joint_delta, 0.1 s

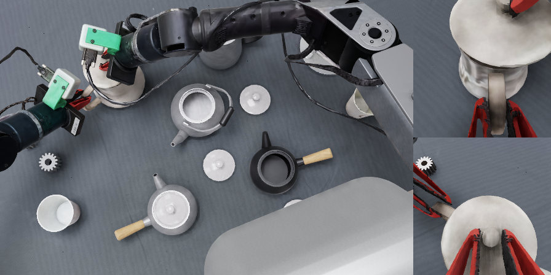R joints 30 177 -104 -26 -45 20, 563 145 159, 35 60 -72, 87 -50 1, 15. L joints -24 130 -82 0 32 19, 529 213 114, 37 -62 -69, -85 -52 0, 15. Camera 216 69 919, 17 -7 -98, -38 -93 0

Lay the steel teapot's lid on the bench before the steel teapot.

R503497504497500506485 L500500500500500500485
